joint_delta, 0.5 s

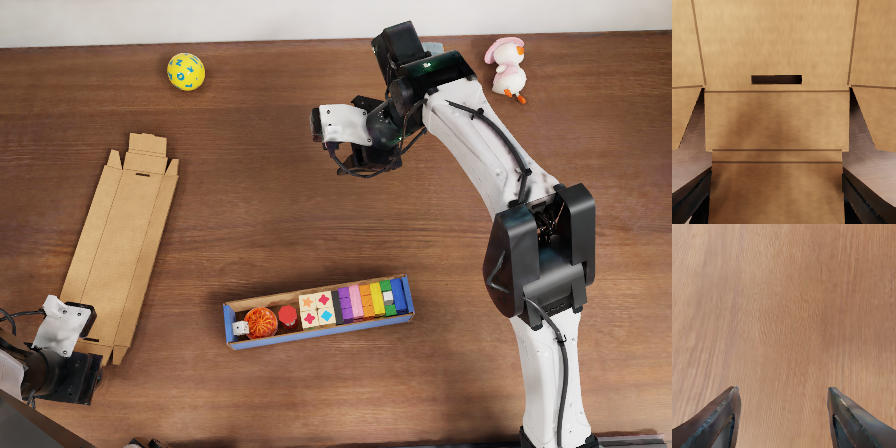R joints 20 134 120 -62 -32 -76, 452 5 116, 1 58 -81, 99 12 11, 50. L joints 50 85 37 -39 5 62, 152 410 22, 11 0 -99, -19 -98 -2, 65. Camera 33 30 896, 37 -1 -93, -3 -100 0

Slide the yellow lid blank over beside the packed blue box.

R500500500500500500501 L376559561492502572497
